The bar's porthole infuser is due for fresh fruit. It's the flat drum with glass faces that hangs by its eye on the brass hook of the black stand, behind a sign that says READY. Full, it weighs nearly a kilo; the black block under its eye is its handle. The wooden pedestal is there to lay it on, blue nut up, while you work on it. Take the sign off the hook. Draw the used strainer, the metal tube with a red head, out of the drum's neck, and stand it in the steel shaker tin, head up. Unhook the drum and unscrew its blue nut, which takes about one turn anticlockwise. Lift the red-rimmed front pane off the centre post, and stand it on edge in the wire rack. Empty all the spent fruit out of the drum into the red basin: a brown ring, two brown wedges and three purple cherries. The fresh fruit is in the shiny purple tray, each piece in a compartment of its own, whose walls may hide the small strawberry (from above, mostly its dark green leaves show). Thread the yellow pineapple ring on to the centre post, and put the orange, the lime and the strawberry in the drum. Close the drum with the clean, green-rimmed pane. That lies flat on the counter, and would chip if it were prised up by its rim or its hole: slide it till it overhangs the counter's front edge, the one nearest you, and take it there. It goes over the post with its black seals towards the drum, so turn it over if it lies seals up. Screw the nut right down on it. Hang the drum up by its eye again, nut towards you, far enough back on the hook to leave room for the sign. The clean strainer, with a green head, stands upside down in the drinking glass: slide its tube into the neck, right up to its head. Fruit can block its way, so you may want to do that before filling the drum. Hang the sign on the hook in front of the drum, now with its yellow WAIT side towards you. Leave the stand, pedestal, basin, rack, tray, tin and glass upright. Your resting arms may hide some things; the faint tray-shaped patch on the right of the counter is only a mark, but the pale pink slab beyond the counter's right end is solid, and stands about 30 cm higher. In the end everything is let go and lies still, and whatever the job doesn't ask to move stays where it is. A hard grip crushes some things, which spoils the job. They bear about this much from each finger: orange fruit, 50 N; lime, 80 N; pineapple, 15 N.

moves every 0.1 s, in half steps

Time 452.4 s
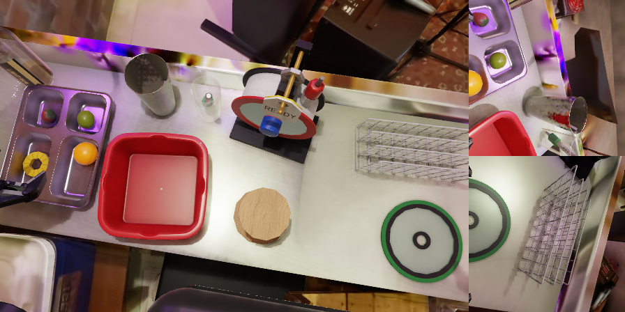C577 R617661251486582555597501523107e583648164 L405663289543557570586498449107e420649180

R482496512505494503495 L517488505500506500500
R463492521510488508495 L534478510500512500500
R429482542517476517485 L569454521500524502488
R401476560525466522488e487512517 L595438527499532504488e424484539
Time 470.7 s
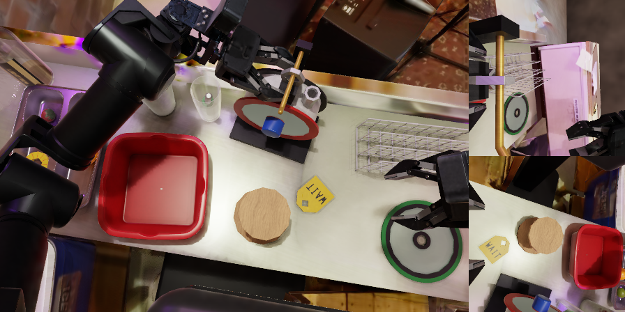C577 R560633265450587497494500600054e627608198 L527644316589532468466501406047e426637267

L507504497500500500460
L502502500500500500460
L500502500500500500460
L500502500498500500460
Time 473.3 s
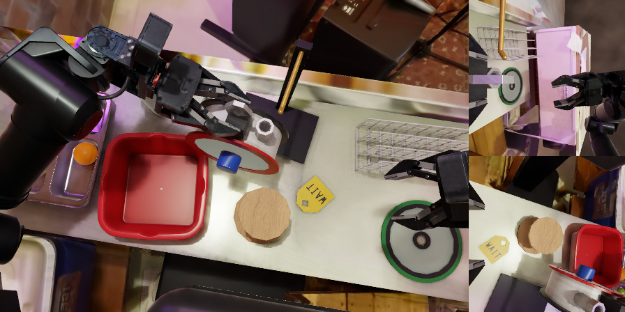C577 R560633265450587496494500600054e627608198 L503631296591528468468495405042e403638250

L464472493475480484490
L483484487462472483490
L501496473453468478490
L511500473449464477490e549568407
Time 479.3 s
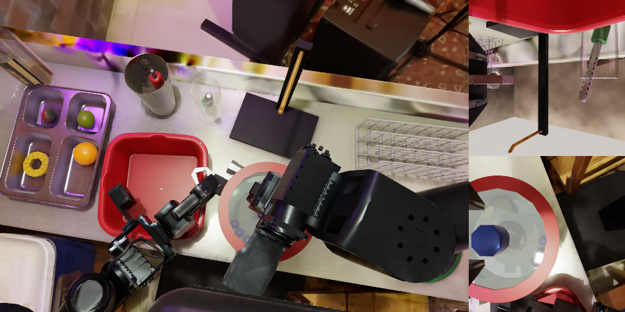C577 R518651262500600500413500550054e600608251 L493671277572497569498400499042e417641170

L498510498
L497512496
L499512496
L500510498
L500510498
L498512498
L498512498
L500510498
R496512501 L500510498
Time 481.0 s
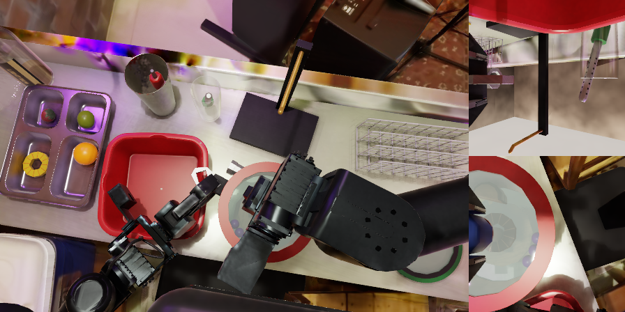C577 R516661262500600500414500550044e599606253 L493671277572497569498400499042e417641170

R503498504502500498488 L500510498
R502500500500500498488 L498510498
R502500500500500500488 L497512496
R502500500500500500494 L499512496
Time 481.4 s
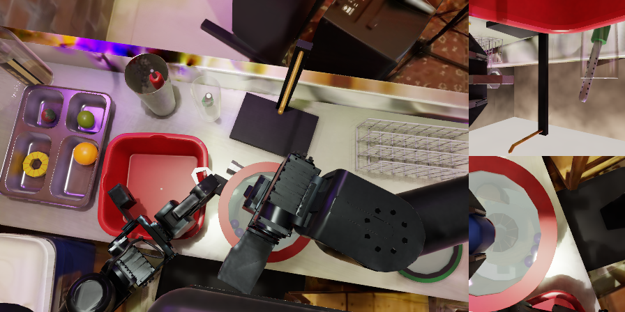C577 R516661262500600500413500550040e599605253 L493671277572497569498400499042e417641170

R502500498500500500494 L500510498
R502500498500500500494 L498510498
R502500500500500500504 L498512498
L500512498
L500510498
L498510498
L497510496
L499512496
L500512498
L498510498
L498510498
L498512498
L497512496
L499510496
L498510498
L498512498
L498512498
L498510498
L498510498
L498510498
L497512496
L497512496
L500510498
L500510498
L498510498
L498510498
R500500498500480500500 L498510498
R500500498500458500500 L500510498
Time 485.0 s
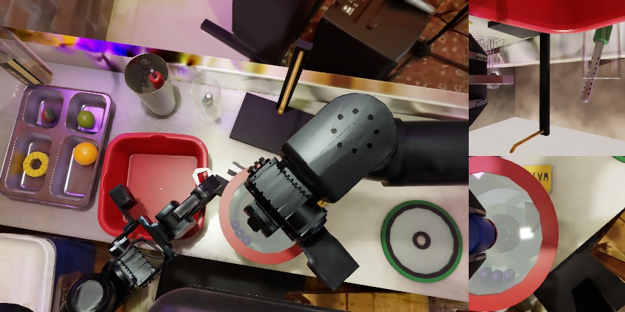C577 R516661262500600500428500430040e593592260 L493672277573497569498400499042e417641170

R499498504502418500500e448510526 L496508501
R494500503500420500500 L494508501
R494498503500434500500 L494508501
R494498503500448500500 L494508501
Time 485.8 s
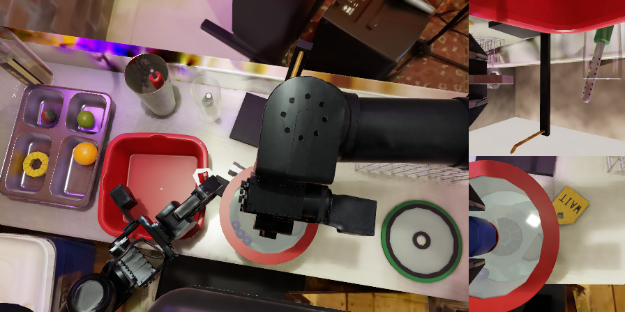C577 R516660262500600501482501402052e582595265 L493672277573497569498400499042e417641170

L494508501
L494508501
L494508501
R500500500498522500500 L494508501
R500500500498542500500 L494508501
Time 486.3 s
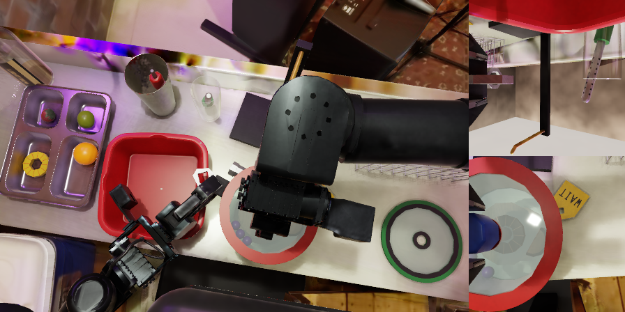C577 R515660262499600500471500404052e584595264 L493672277573497569498400499042e417641170

R505500503502578498505e550464482 L494508501
R504500501502606498505e567478469 L494508501
R513500504501614496506 L494508501
R512502498498614498500 L494508501
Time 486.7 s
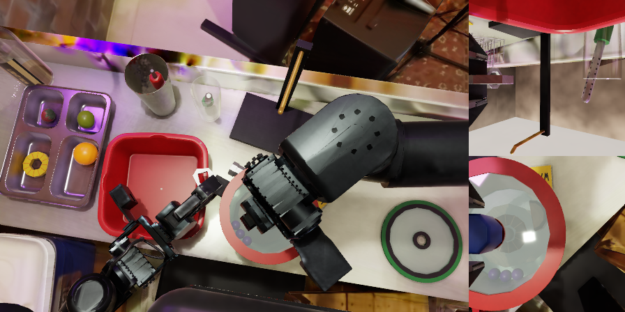C577 R515660263501600502414501450058e595593259 L493672277573497569498400499042e417641170

R507504493498610500500 L494508501
R504504489498608502500e534546467 L494508501
R502502489498604502500e516546479 L494508501
R500502488496604503500 L494508501
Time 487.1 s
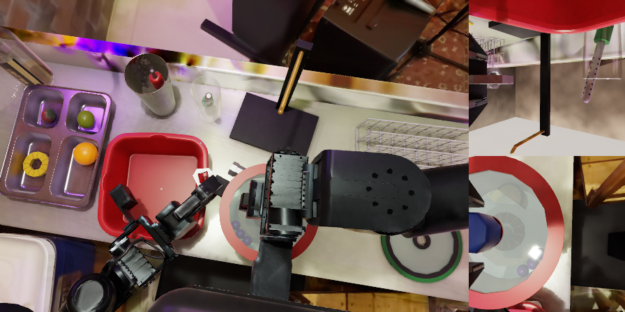C577 R516660264501600501402501522060e601600254 L493672277573497569498400499042e417641170

R498500490496604503494 L494508501
R496500489496602503494 L494508501
R495502487498584502494 L494508501
R493504485498566500500e446490537 L494508501
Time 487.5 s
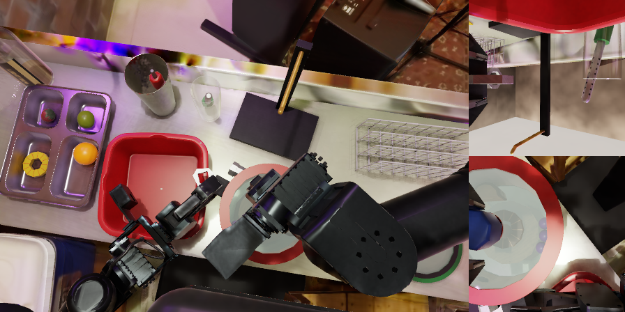C577 R517660263500600500435500576054e595605256 L493672277573497569498400499042e417641170

R493504487496530501488e466482527 L494508501
R496496501502504500488 L494508501
R500498502502500500488 L494508501
R498498502502500500488 L494508501
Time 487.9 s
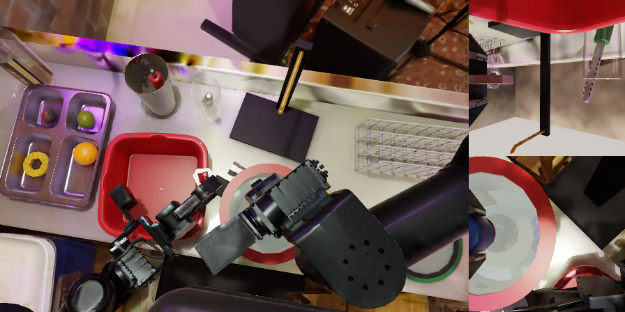C577 R516660262500600499441501581041e592603259 L493672277573497569498400499042e417641170

R499498504502500500488 L494508501
R499498504502500500488 L496508501
R499500504500500500494 L496508501
R499500504500500500494 L496508501
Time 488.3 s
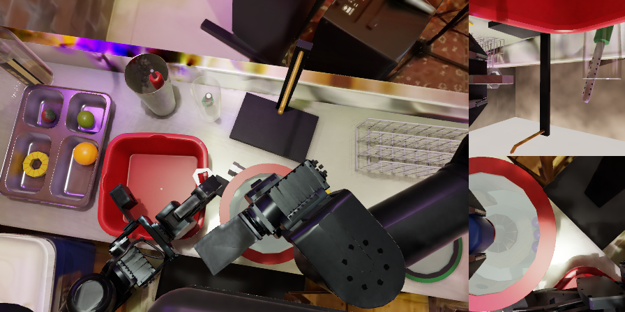C577 R516660262501600499441501580040e592603259 L493672277573497569498400499042e417641170

R499498504502482502494 L496508501
R499498504502462502504 L496508501
R499498504500444502500 L496508501
R499498504500432500500e538462485 L496508501
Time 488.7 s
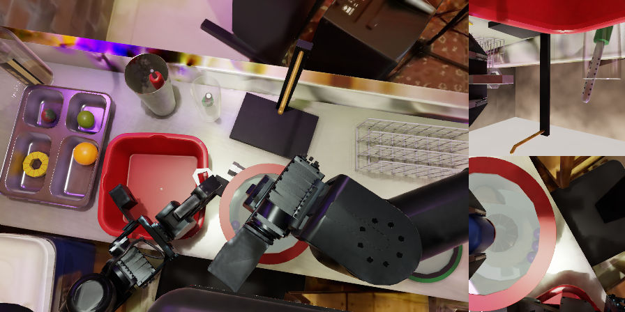C577 R516660261501600499417501556040e598601256 L493672277573497569498400499042e417641170

R499498506502428502500e529454490 L496508501
R499496506502426502500 L496508501
R501498506502426502500 L496506501
R501498506502426500500 L498506500
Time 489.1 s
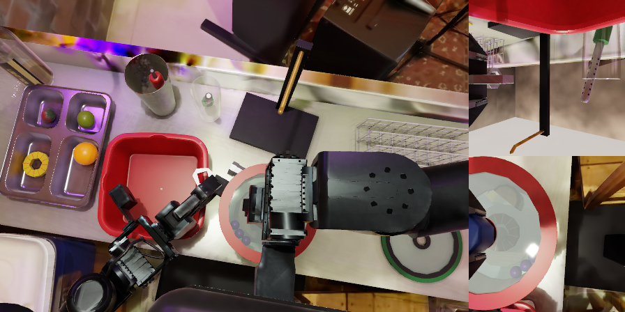C577 R516660261500600500400500502040e601593255 L493672277573498569498400499042e417641170

R499498506500426500500 L498508500
R499498506500426500500 L496508501
R499498506500428500500e471496520 L496506501
R499498506502426500500e466502523 L498506500
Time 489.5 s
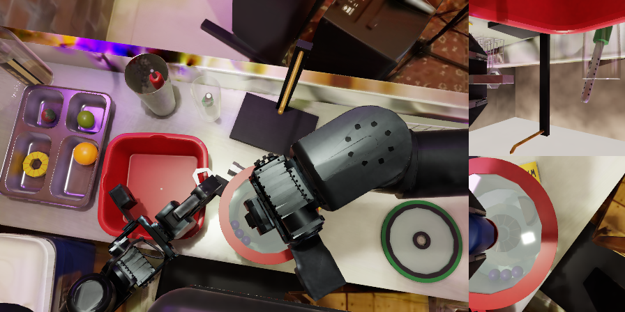C577 R516660261500600500415500448040e596590259 L493672277573498569498400499042e417641170

R499498504500426500500 L498508500
R499498504500426498500 L496508501
R499498504502426498500 L496506501
R497498505502426500500 L498506500
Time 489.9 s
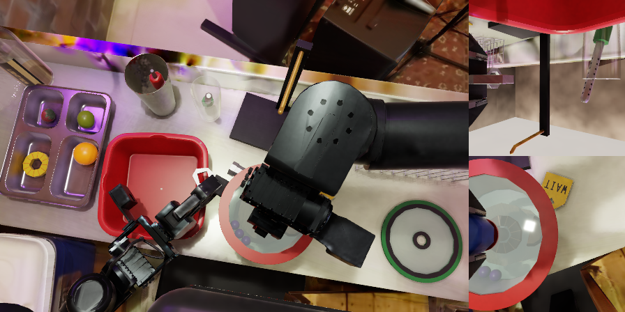C577 R516659262500600500456500410040e588590264 L493672277573498569498400499042e417641170

R497498505500440500500e458520516 L498508500
R496498503500454500500 L496508501
R496500503500476500500 L496506501
L496506501
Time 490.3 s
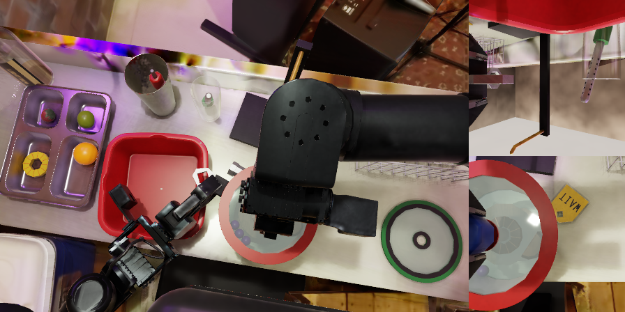C577 R516659262500600500482500402040e582592266 L493672277573498569498400499042e417641170

R498490502 L498508500
R498478502 L498508500
R499470504 L496506501
R499468504e500452502 L496506501
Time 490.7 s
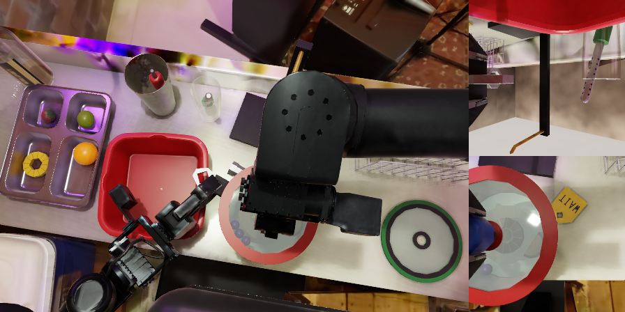C577 R516655262500600499482499402040e582589266 L493672277573498569498400499042e417641170

R498480502e500464502 L498508500
R501490506 L498508500
L496506501
L496506501
L498508500
L498506500
L496506501
L496508501
R506486497500506500500 L498506500
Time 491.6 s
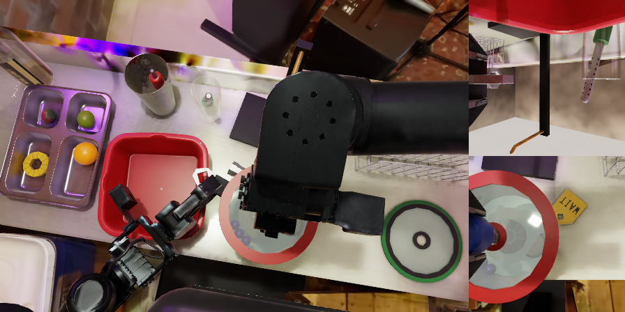C577 R516653262500600500481500402040e584584265 L493672277573498569498400499042e417641170

R513472493500512500500 L498506500
R554488484502546500500 L496508501
R588512469502576500500 L496508501
R611524461500586498500 L498506500
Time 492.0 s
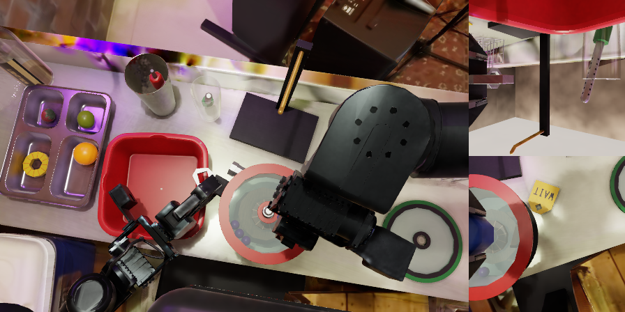C577 R527652257500600501445500417040e599580256 L493672277573498569498400499042e417641170

R609524455500588498500 L498506500
R605528454500588500500 L496508501
R599532453498584500500 L496506501
R580556458496574501500 L498506500
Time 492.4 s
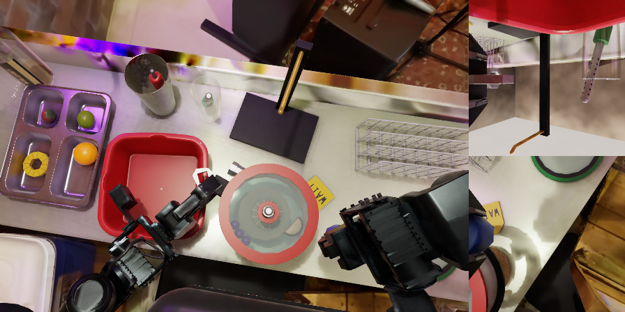C577 R548659250501600502407501464040e623585229 L493672277573498569498400499042e417641170

R563576466496564501500 L498506500
R539602468494550503500e523556420 L496508501
R524620475496542503500e509560453 L496508501
R515634473494538501500 L498506500
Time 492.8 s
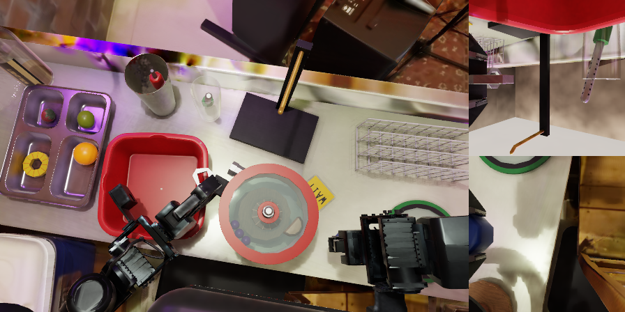C577 R555679248500600504400500500040e628595215 L493672277573498569498400499042e417641170

R513638473492534500500 L498506500
R508614476492522500500 L496508501
R504586479494512501500 L496508501
R500560488e492534500 L498506500
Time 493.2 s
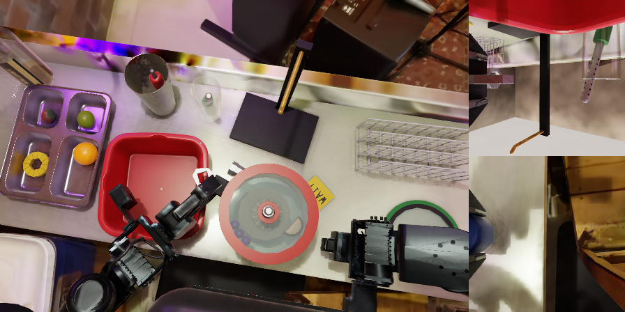C577 R557700245500600501401500515040e626603216 L493672277573498569498400499042e417641170

R500544490e492528501 L498506500
R499524494498500500514 L496508501
R499508496500498500512 L496508501
R500502498500498500509 L498506500
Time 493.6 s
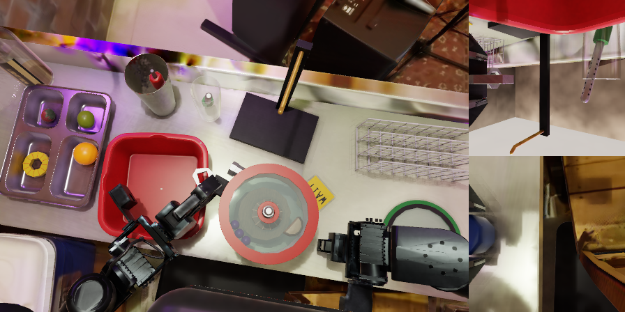C577 R557704245500600501401500515050e625606216 L493672277573498569498400499042e417641170

L498506500
L496508501
L496508501
L498506500
R500474498 L498506500
R500446500 L496506501
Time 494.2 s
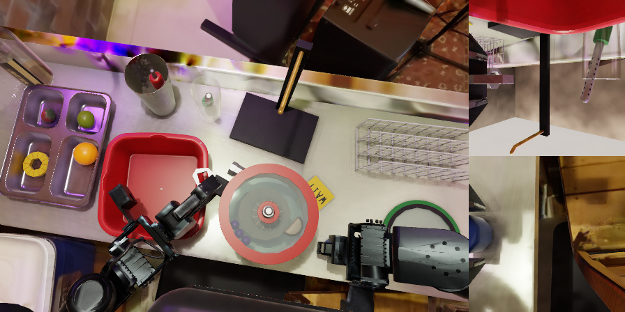C577 R557701243500600499401500514051e626604214 L493672277573498569498400499042e417641170

R499422516506500521500 L496506501
R499414527508500541500 L498508500
R510420541511504559494 L498508500
R509430549514504573494 L496506501
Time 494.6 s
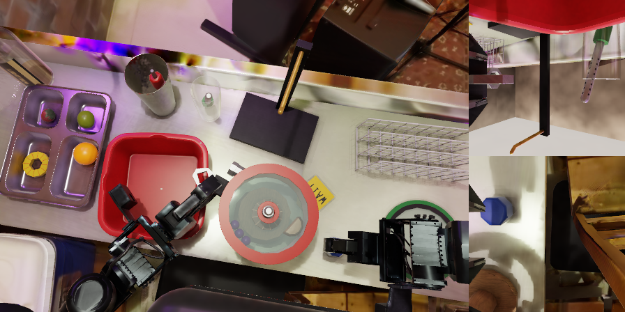C577 R553684247462592503408462512049e630594201 L493672277573498569498400499042e417641170

R522440549514506573490 L496506501
R519442545512504573493 L498506500
R509446539510502573491 L498506500
R503448538512502573494 L496508501
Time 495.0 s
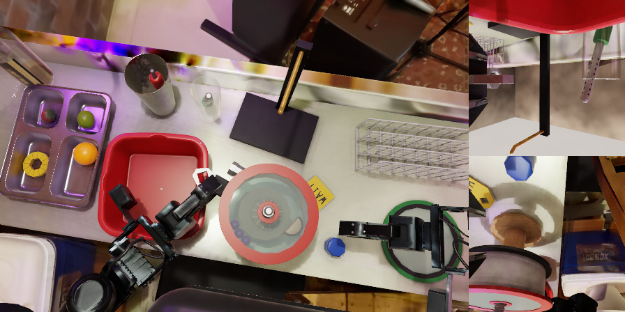C577 R553671255417555510445417507038e631592196 L493672277573498569498400499042e417641170

R480460524510500575489 L496508501
R462472513509498578492 L498506500
R460488504504498562491 L498506500
R465498497503498546494e486556531 L496506501
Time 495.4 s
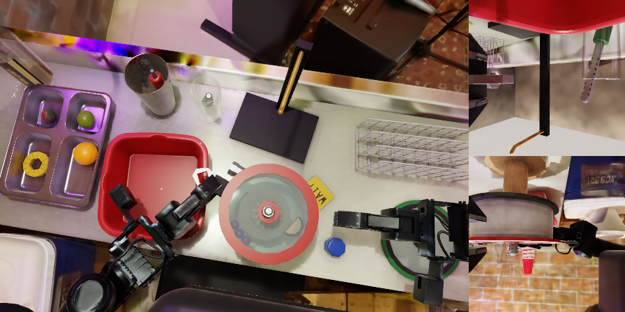C577 R547663259401506512494400500026e629598205 L493672277573498569498400499042e417641170

R481502496502498522500e492538510 L496508501
R493508495 L498508500
R500504500 L498506500
L496506501
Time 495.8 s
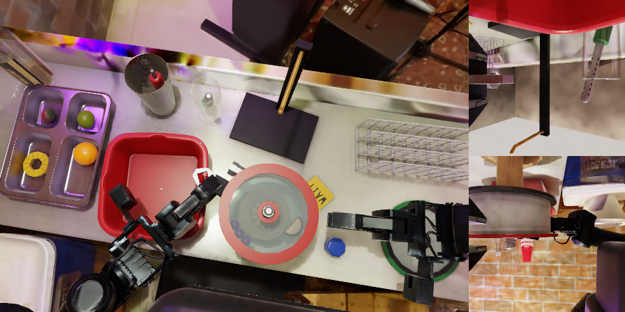C577 R545664258401500511500400500024e628603206 L493672277573498569498400499042e417641170

L496506501
L498506500
L498506500
L496508501
R488500500 L496508501
R476500503 L498506500
R468496502500500502494 L498506500
R466496502500500502494 L496506501
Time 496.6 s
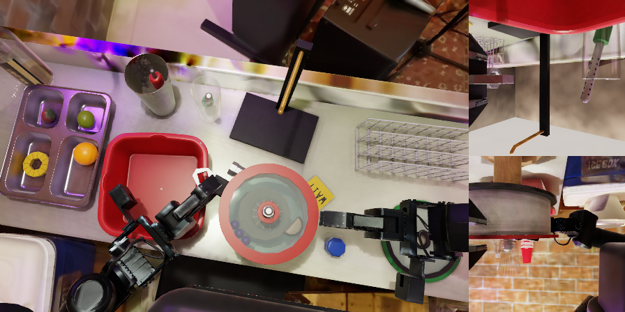C577 R541664259401501512499400500021e628603207 L493672277573498569498400499042e417641170

R470498502500500502494 L496506501
R476498501 L498508500
R486498501500500500482 L498508500
R494498499500500500483 L496506501
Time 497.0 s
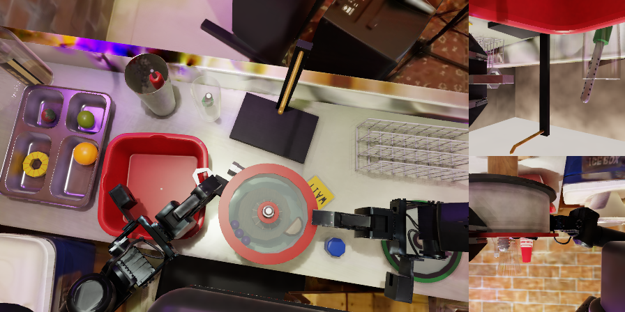C577 R537663259401500512500400500006e627605208 L493672277573498569498400499042e417641170

R498500500500500500493 L496506501
R500502500500500500495 L498506500
R500502500500500500495 L498506500
R500502500500500500495 L496508501
L496506501
L498506500
L498506500
L496508501
L498508500
L498506500
L496506501
L498506500
R502488500 L498506500
R502474500 L496506501
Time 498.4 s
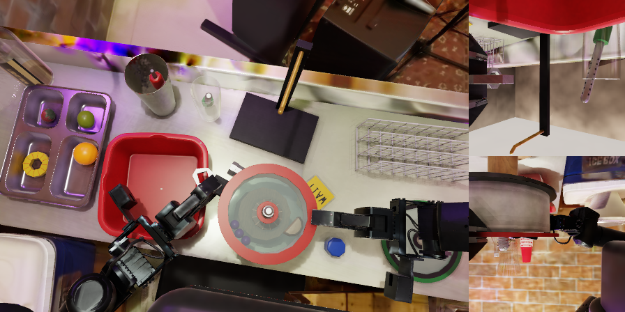C577 R537663259401501512499400500005e628604207 L493672277573498569498400499042e417641170

R500448500 L498506500
R498426500 L498506500
R516414511491502496495 L496508501
R535416522479504488495 L496508501
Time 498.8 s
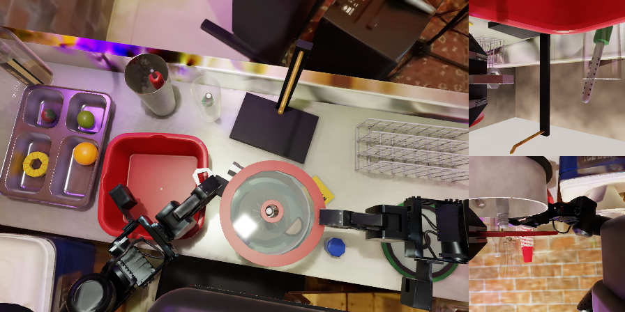C577 R539651260401506512495401509006e630598203 L493672277573498569498400499042e417641170

R565422541464508480495 L496506501
R581436550452512474495 L496506501
R560458539474508483495 L496506501
R551460533477506486495 L496506501
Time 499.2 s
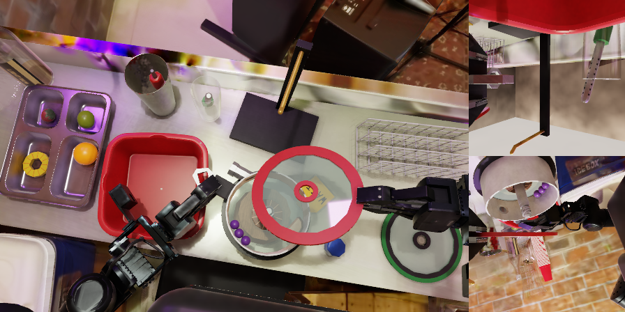C577 R551642267404525514482409537006e631592200 L493672277573498569498400499042e417641170

R555458532464508480495 L496506501
R542466529479506488495 L496506501
R544468526479508488495 L496508501
R532474518482506491495 L496508501
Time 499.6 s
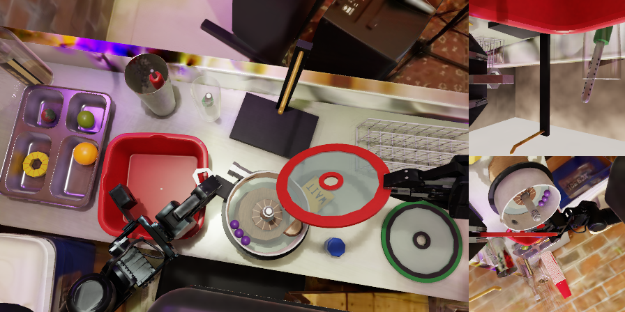C577 R561637272408539511474422556005e631590198 L493672277573498569498400499042e417641170

R546464528477510486495 L496506501
R577458540454520474495 L496506501
R600446556451532465495 L496506501
R607448559456542462495 L496506501
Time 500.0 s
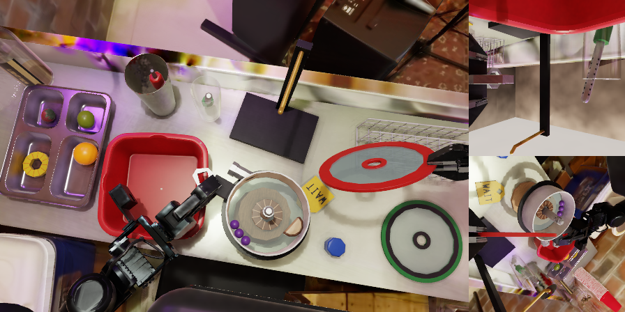C577 R579632280422562509473454585005e631587196 L493672277573498569498400499042e417641170

R607448559462546458495 L496506501
R609452559461548456495 L496506501
R605452561463550456495 L496506501
R590466558470544459495 L496508501
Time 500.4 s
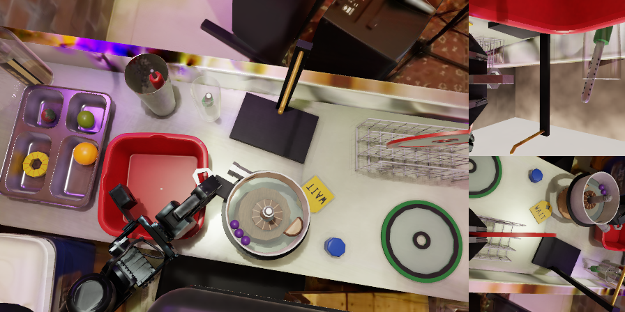C577 R604627291451587508499490600005e631584200 L493672277573498569498400499042e417641170

R575482553474538462495 L496508501
R530538531487522466495e495514540 L496506501
R490586514501508471495e500528510 L496506501
R470626491501500475495 L496506501
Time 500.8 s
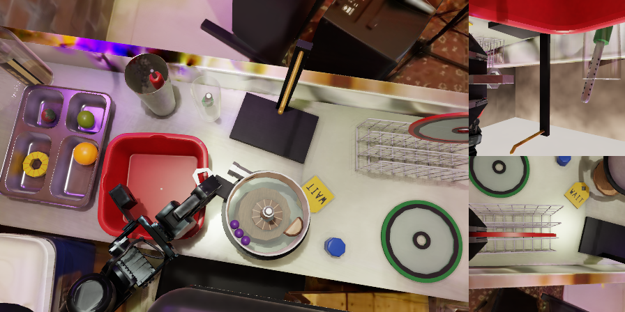C577 R611638297477597508513495599005e630586207 L493672277573498569498400499042e417641170

R469632488503498473495 L496506501
R473604487502498479495 L496506501
R477580488502498487495 L496506501
R485550495504500491495 L496506501
